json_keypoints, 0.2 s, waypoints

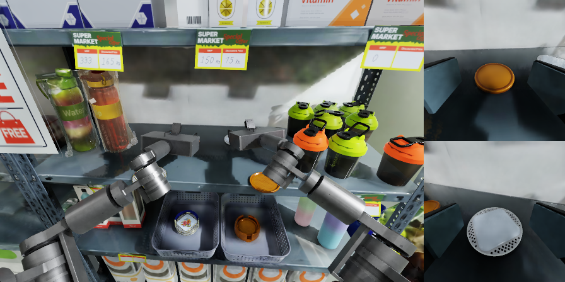R 717 -110 433, 91 29 -31, 30 -95 -1, 82. L 681 100 438, 94 -19 -30, -21 -98 -2, 81. Base. Camera 62 2 777, 87 0 -50, 0 -100 0
{"right": {"points": [608.5, -144.2, 469.8, 702.3, -61.2, 433.7, 732.7, -158.2, 432.7]}, "left": {"points": [568.4, 122.9, 474.1, 670.1, 50.4, 437.6, 691.0, 149.2, 439.2]}, "base": [0.0, 0.0, 0.000]}

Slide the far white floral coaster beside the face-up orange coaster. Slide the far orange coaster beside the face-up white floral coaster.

{"right": {"points": [610.2, -143.2, 469.8, 704.0, -60.1, 433.7, 734.4, -157.3, 432.7]}, "left": {"points": [570.3, 122.8, 474.5, 672.1, 50.0, 437.9, 693.1, 149.8, 439.7]}, "base": [-0.2, 0.0, 0.000]}
